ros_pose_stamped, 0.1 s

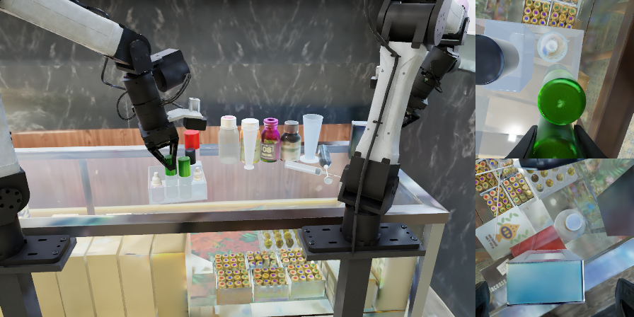R 281 -478 135, 19 38 -90, 89 -47 -1, 81. L 186 43 92, 6 -25 -97, -97 -26 1, 24. Camera -561 -50 409, 92 -6 -39, -7 -100 0
right_pose: {position: {x: 0.2806, y: -0.4776, z: 0.1348}, orientation: {x: -0.836, y: -0.504, z: -0.185, w: 0.117}}
right_gripper: {position: 0.0812}
left_pose: {position: {x: 0.1856, y: 0.0434, z: 0.0916}, orientation: {x: 0.787, y: -0.603, z: 0.103, w: 0.082}}
left_gripper: {position: 0.0239}

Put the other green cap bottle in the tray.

right_pose: {position: {x: 0.2805, y: -0.4774, z: 0.1349}, orientation: {x: -0.836, y: -0.504, z: -0.186, w: 0.117}}
right_gripper: {position: 0.0818}
left_pose: {position: {x: 0.1857, y: 0.0433, z: 0.0887}, orientation: {x: 0.787, y: -0.603, z: 0.099, w: 0.081}}
left_gripper: {position: 0.0175}
